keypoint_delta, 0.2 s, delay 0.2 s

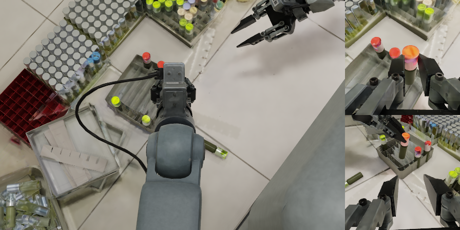R 144 938 430, -81 52 -29, -34 0 94, 34. L -1 980 369, -2 66 75, 100 1 3, 16. Camera 1108, 0 96 26, 100 0 0

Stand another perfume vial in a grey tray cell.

R500500500501500496498500504 L500509508482493507514500502
